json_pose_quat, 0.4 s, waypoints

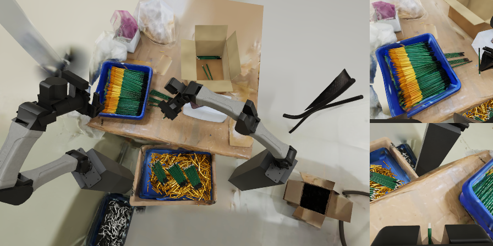R 243 79 66, -33 63 -70, 69 67 27, 4. L 212 354 265, 63 -40 -66, -54 -84 0, 73. Camera -164 3 1000, 36 -1 -93, -2 -100 1
{"right": {"position": [0.243, 0.079, 0.066], "rotation": [0.286, -0.314, -0.868, -0.260], "gripper": 0.004}, "left": {"position": [0.212, 0.354, 0.265], "rotation": [0.114, 0.875, -0.256, 0.394], "gripper": 0.073}}

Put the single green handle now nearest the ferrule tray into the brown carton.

{"right": {"position": [0.239, 0.078, 0.200], "rotation": [0.275, -0.264, -0.851, -0.361], "gripper": 0.000}, "left": {"rotation": [0.114, 0.875, -0.256, 0.395], "gripper": 0.074}}
